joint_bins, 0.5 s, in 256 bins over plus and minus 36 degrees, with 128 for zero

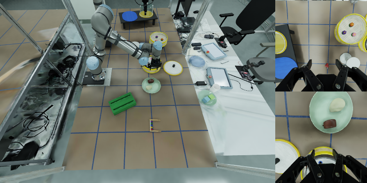R joints 80 -68 102 -126 -89 78, 599 -336 86, 0 0 -100, -100 -4 0, 71. L joints -82 -92 -91 -85 91 6, 524 314 331, 3 2 -100, 4 -100 -2, 88. Camera 424 -1125 998, 0 49 -87, 100 -1 -1

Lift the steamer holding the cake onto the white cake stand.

128 128 128 128 128 127 206 128 128 128 128 128 128 255
